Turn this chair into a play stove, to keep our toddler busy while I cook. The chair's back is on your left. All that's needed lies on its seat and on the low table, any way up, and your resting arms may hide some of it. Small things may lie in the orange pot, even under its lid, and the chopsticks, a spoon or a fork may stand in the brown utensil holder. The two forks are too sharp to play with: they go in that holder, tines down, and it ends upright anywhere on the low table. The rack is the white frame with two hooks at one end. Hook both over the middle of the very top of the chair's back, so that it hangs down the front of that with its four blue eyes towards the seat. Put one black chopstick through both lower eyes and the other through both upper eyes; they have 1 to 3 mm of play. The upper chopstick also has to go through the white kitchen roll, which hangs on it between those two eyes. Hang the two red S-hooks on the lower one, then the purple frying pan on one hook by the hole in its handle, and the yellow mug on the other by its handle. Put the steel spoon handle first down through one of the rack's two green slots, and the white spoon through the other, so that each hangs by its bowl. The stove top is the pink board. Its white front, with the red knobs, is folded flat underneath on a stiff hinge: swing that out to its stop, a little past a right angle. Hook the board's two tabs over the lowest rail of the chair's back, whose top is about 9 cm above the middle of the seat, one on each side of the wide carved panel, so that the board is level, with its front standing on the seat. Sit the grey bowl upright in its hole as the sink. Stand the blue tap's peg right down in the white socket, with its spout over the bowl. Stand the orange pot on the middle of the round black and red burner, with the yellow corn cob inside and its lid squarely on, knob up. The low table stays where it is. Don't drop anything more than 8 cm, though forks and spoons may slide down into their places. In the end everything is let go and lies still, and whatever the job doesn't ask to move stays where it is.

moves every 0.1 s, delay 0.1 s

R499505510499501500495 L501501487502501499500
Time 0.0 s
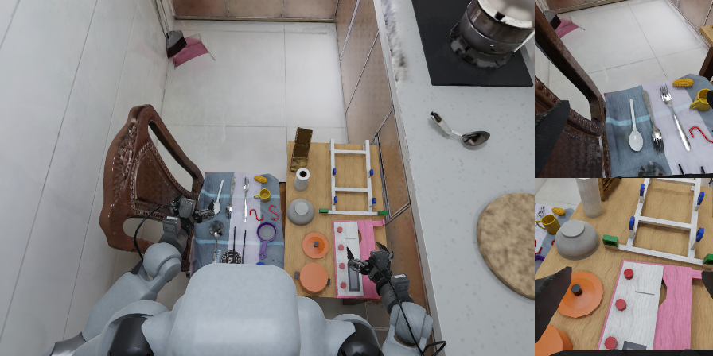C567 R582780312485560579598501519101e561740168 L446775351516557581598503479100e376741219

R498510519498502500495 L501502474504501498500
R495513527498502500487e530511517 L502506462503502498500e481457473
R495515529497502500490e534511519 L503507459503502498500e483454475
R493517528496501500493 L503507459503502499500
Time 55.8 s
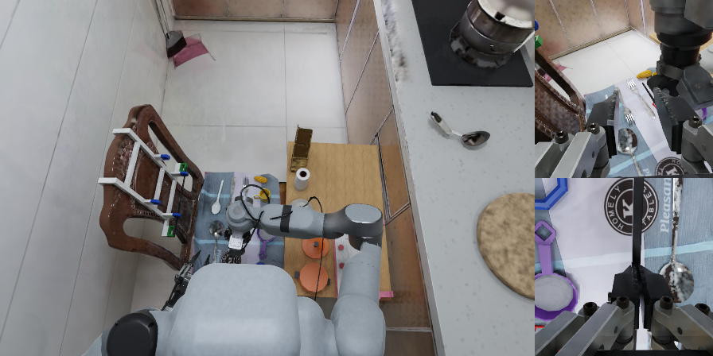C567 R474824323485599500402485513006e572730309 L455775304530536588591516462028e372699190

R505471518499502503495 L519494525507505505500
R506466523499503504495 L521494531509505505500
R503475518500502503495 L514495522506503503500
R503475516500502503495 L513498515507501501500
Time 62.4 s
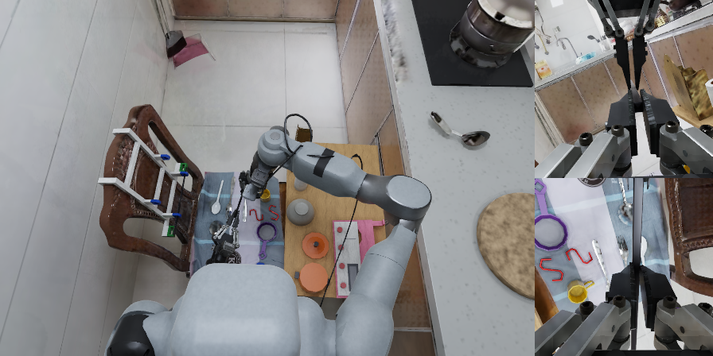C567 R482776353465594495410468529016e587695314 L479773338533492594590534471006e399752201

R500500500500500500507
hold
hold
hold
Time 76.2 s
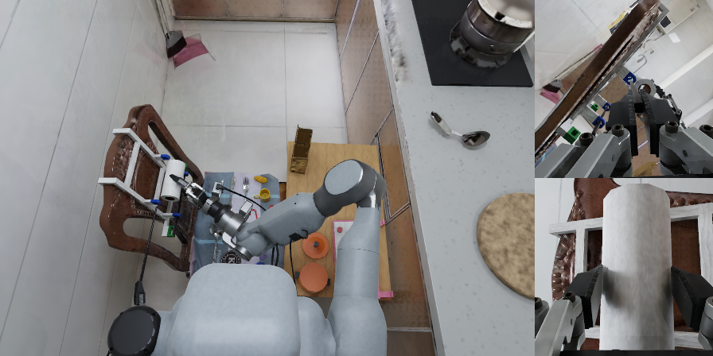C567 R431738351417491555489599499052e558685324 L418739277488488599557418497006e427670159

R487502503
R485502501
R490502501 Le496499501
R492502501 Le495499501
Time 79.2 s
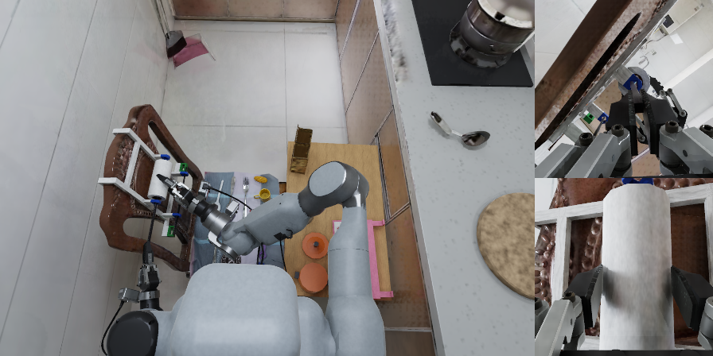C567 R421740352417491556489599499052e550689325 L420740304488488598557418497006e421696158

L500498515
L501497516
L501498510
L501498508
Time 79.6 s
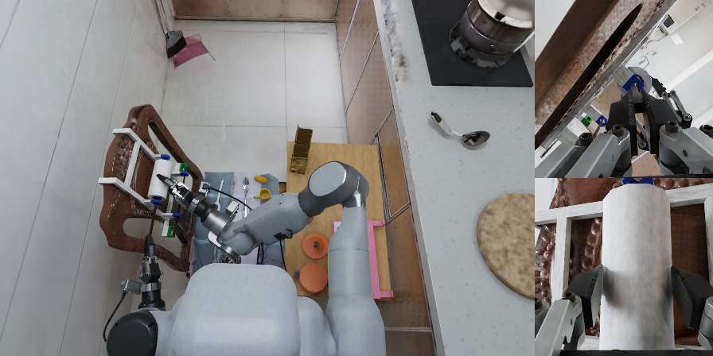C567 R421740352417491556489599499052e550689325 L420740309487488598557418497006e421702159

L501499508
L501498508
L501498508
L501498509
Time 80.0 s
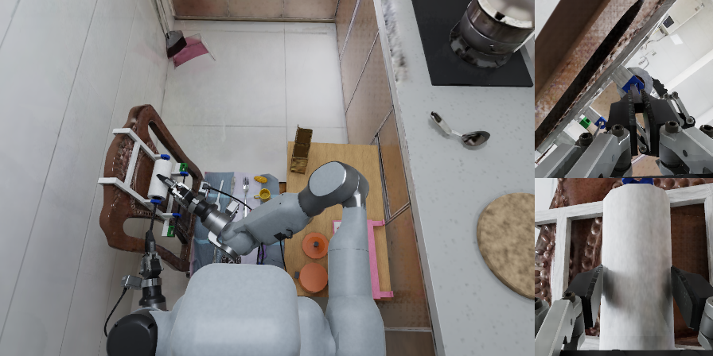C567 R421740352417491556489599499052e550689325 L420740312487488598557418497006e420705160

L501498508
L501499505
L501499502
hold
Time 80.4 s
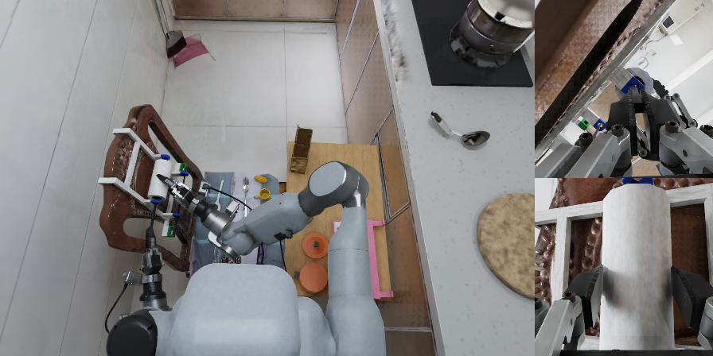C567 R421740352417491556489599499052e550689325 L420739314487487598557418497006e420708161

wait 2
L501499502
L501499504
L501498506
L501499507
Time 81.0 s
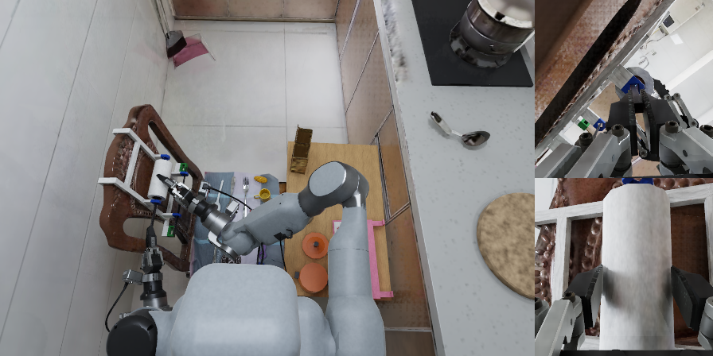C567 R421740352417491556489599499052e550689325 L421740315487488598557418497006e420710161

L501499507
L501499506
L500499504
hold
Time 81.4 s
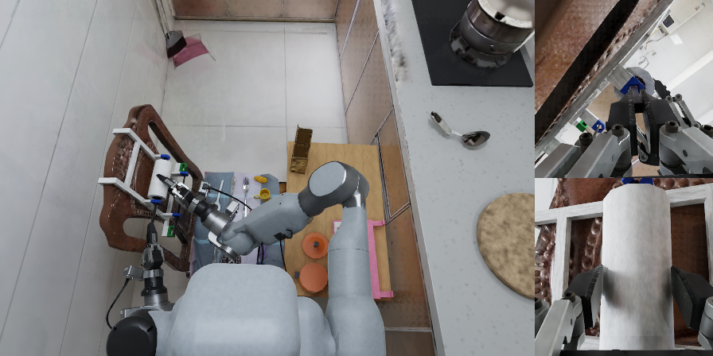C567 R421740352417491556489599499052e550689325 L421739318487487598557418497006e419713162

hold
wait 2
L500499504
L501499509
L501498511
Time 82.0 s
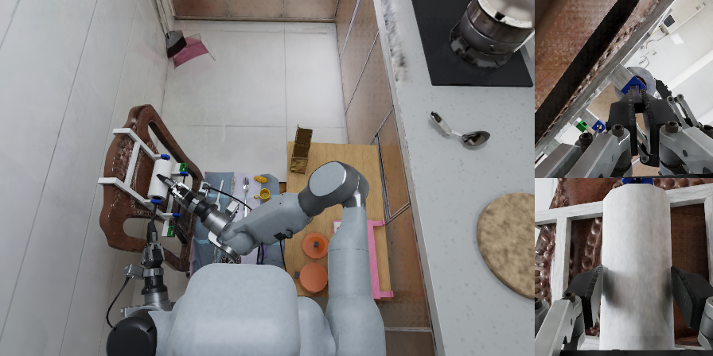C567 R421740352417491556489599499052e550689325 L421740319487488598557418497006e419714162

L501499509
L501499507
L501499504e493504504
R500501500 L501500504e493504504
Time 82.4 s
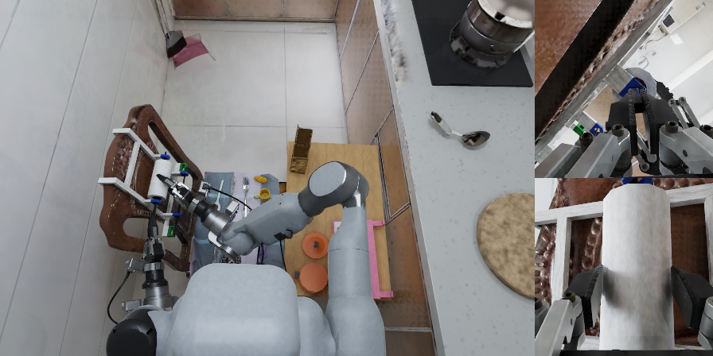C567 R421740352417491556489599499052e550689325 L421739322487487598557418497006e418719164

R500503500 L501500505
R500504500 L501500506
R500503500 L501500505
R501502499500499500522 L500500503500500500523
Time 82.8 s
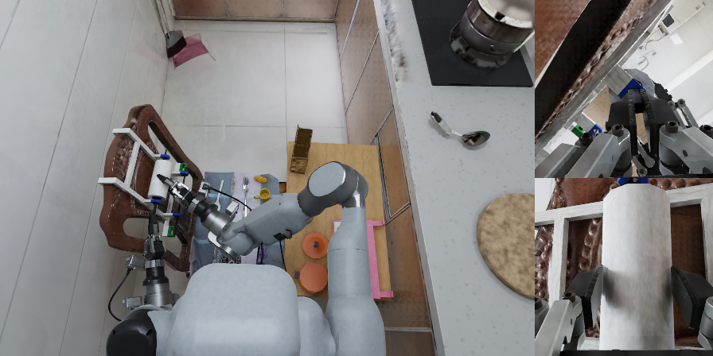C567 R421741352418491556489599499052e549689325 L421739324487487598557418497006e416721166

R500501499500499500522 L500500501500500500523
R501501500500500499520 L500501500500500500519
R501500500501500499507 L500501500500500500506
hold
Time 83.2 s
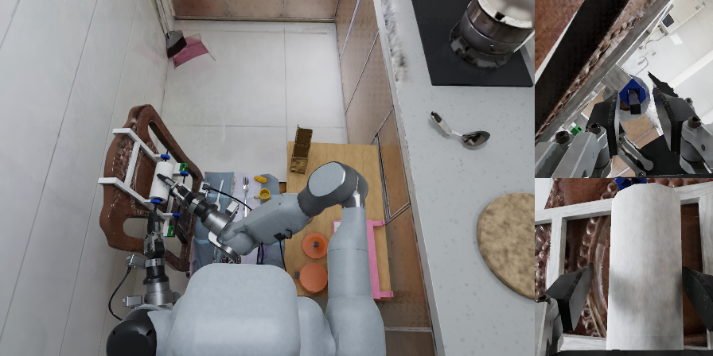C567 R421741352417492555489599499072e549689325 L421739325487487598557418497027e416721166

hold
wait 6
R509501494 L501501489
R519501487 L503502479
R528505483499501500500 L506512471497502504500
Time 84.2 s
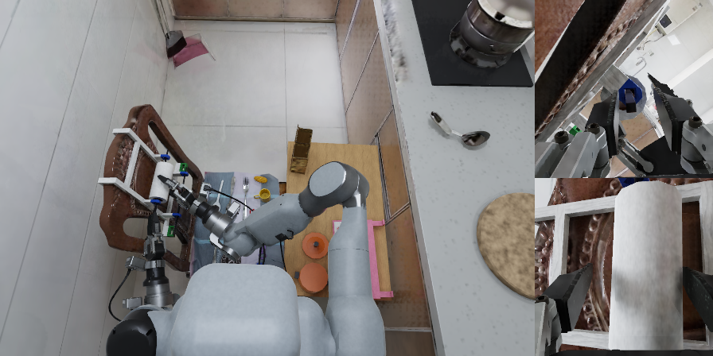C567 R423741350417491555489599500072e551689324 L422738322488486598558418495028e417719165

R531506481 L509517469496504508500
R519506487 L505514480496502506500
R517516497494505501500 L505514488495503507500e505485495
R520524503490510503500e510527497 L509515490495505511500e503487496
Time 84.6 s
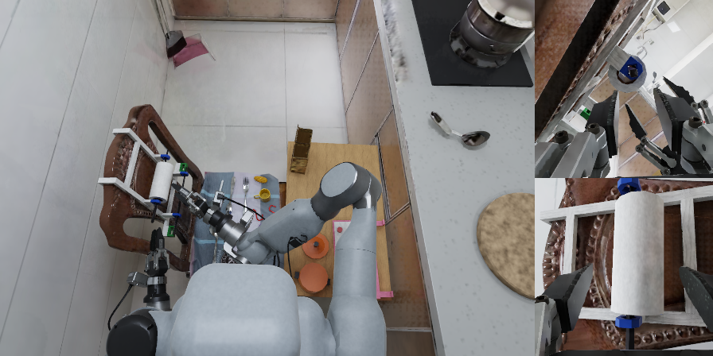C567 R433743345418492557489599499072e557690324 L425743313493489599564423496028e417707161

R518523502490508503500e509525497 L506514491496504510500
R514523504490508503489 L507515490496504510500
R517527511489512504489 L510517488495505512500
R513523508491509503492 L506514491495504509500
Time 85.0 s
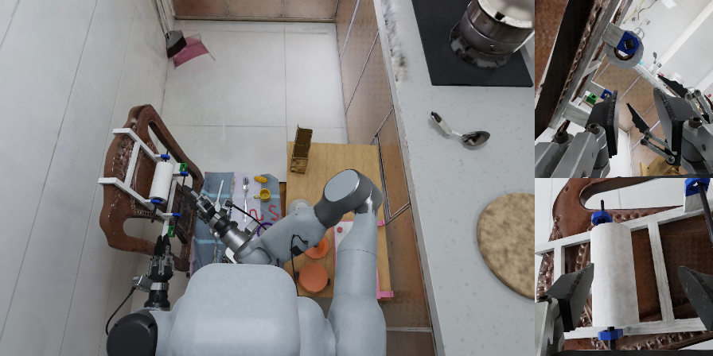C567 R440752346426497567484598487067e561700322 L429748310501494600574433495028e418703160

R514523508491509503490 L506514491495504509500
R518526512489511504491e515537487 L509516489495506513500
R514523508491509503494e513533488 L506514491496504509500
R515523509491510503491 L506514491496504509500
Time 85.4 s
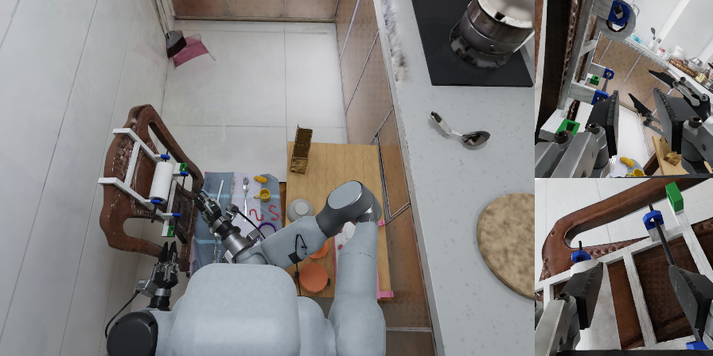C567 R445762349435504576478595476056e564713319 L433754306509501600583445493028e417699160

R517527511489512503492 L510516489495505512500
R514524508491509502494 L506514491495504510500
R514523509492509503491 L505514491496504509500
R519527511490511504492 L508516489495505512500
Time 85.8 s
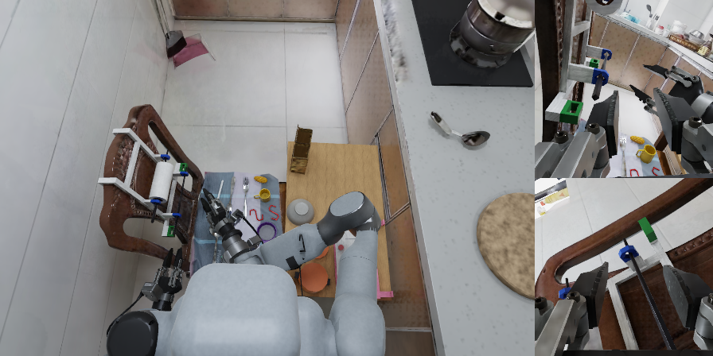C567 R450771352445512583471590468047e567722315 L436759303515509599590457490028e418696159

R515524508491509502494 L506514491496503509500
R515523509491510502490 L506512491496503509500e492490502
R518527511489512504492 L509515490495505512500e489488503
R515523508492509503494 L508512491496505509500
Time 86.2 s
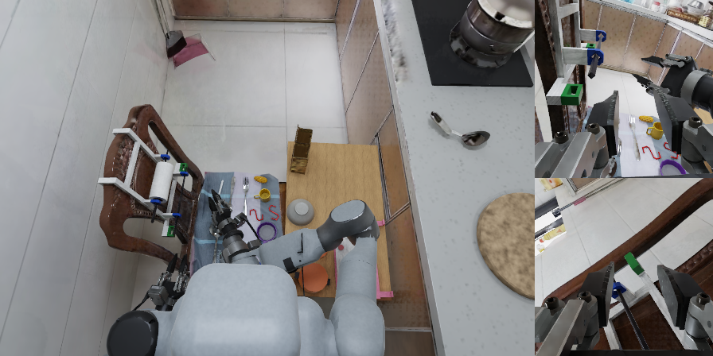C567 R456781355456522587463584460036e568730311 L439765299519517597595471487028e418693159

R516523509492509502491 L508511491496504509500
R519528511489512503492 L510515489495505512500
R515522509491510503494 L506511492496504509500e490491503
R515522509491509503493 L506511492496504509500e485492505
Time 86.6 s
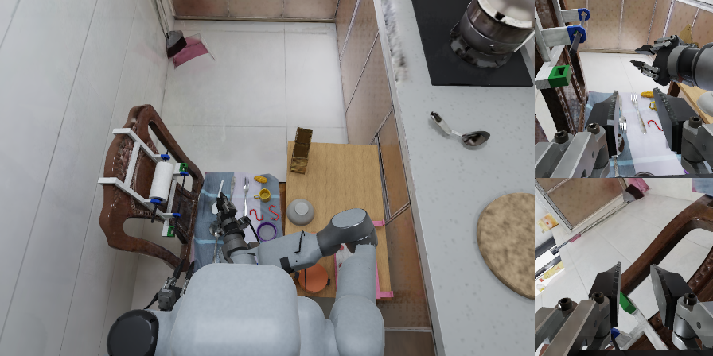C567 R462790358467532589455577455027e568736307 L443771295522527594597484481028e418690159

R519529510489511503494 L512514489496506512500
R516523509492509502500 L508511492497504508500
R516522507491510503500 L505508494497502506500e490495504
R519527507488513504500 L505508494497503508500e485494505
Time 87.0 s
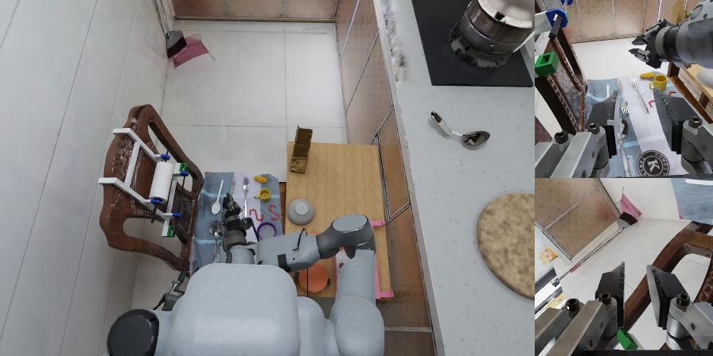C567 R467799361476542588446569452021e568740304 L446776292524534591597496476028e415687160

R520528506487515504500 L506505495498503504500
R519526505487515504500e495506497 L502501499
R516523502486514505500e494502501
R516518503487514504500 Le490498504
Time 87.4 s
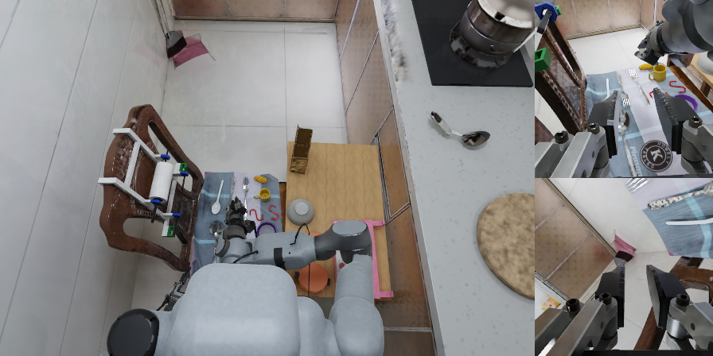C567 R474810361490558581434557451021e567744301 L447777291525537589596500473028e411686161

R516516501487515504500 Le488498505
R514518498487514504500
R514518498487514504500e495494507
R515518499487515504500e495488512
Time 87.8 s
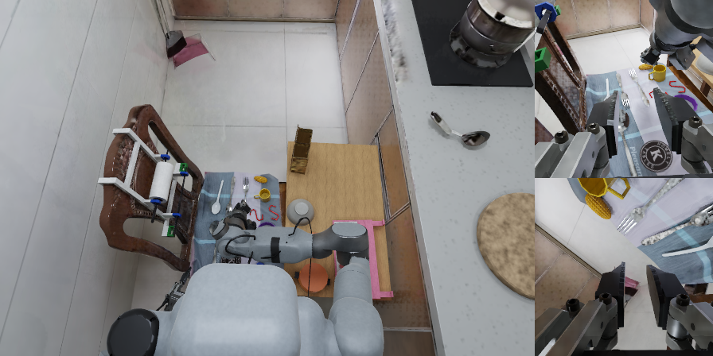C567 R480818360501573569422544456021e565746300 L448777291525537589596500473028e409686162

R515514503488514504500
R516516501487514504500
R516517500487515504500e498489509 Le494498503
R516518499487515504500e498485513 Le494498503
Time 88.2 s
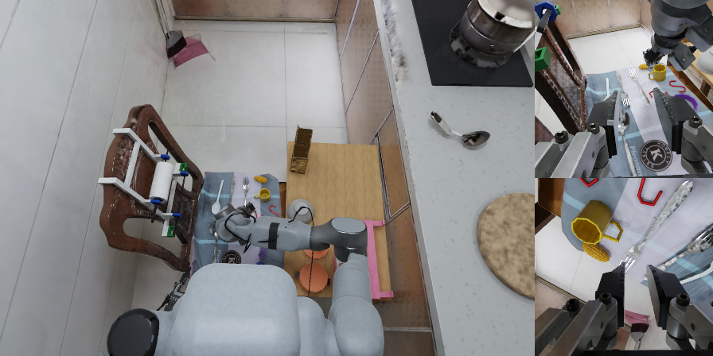C567 R485825359509585552412531465021e564743303 L447777291525538589596500473028e408686162

R516516503488514503500
R517517501487514504500
R515518499486514504500e499489508
R514517499487514504500e498485511
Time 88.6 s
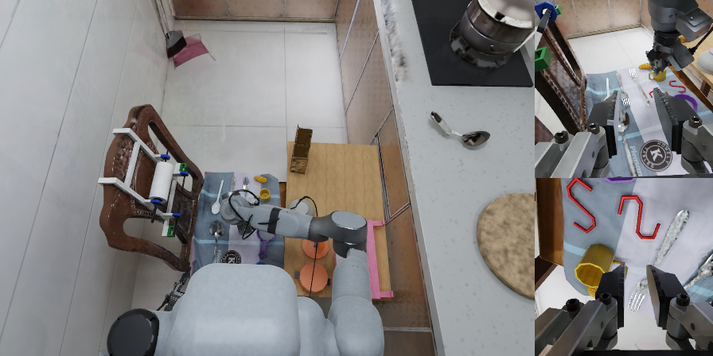C567 R490832358512594532405520478021e563740306 L447777291525538589596500473028e407686163

R513509505494509501500
R510508503495507501500
R507510497493507502500e498490507
R508509499493508502500e498487509
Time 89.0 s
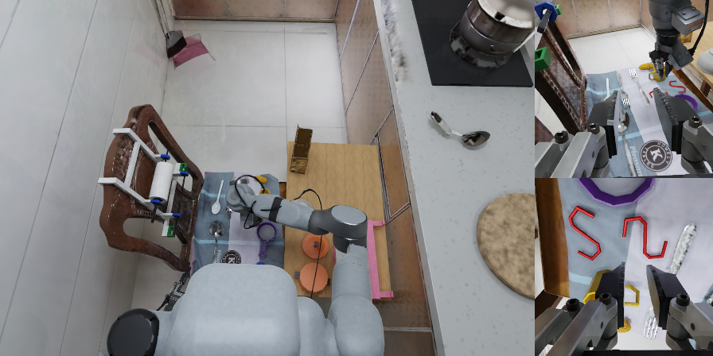C567 R494836357513597519402515488021e562736309 L447777291525538589596500473028e407686163

R509506504495506501500
R506505502497504501500
R504505500497504501500
R503505499496504502500e498491506
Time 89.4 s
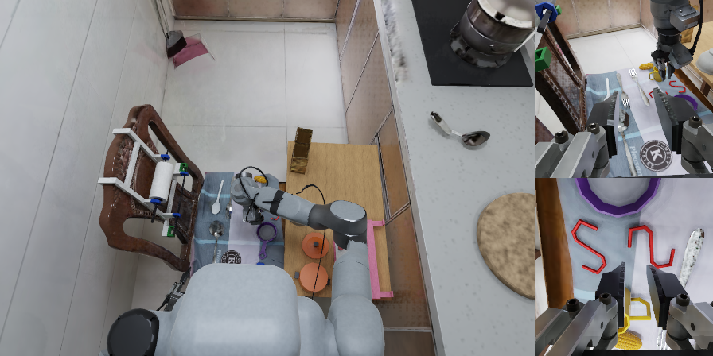C567 R496838358512598512401513494021e562733311 L447777291525538589596500473028e407686163

R504506500496505502500e498489507
R507505503497504500500
R504504501498503500500
R501502500
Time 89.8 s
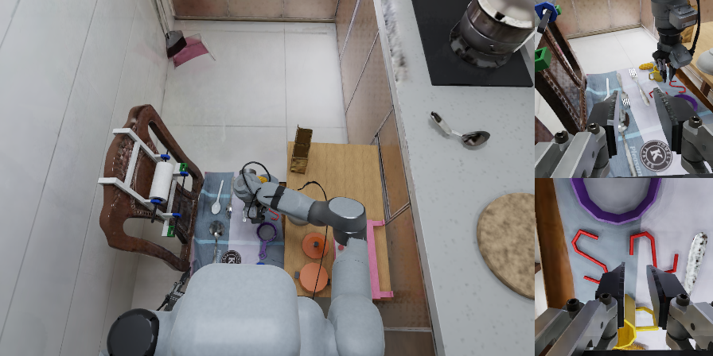C567 R498840357511599507401511498021e561731312 L447777291525538589596500473028e407686163

Re500496502
hold
hold
hold
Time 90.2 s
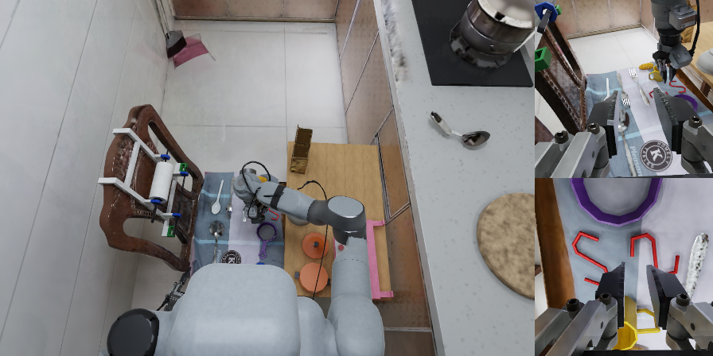C567 R498840357511599506401511499021e560730313 L447777291525538589596500473028e407686163

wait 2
R502512501
R503522501501499500500
R505519499
R504516498
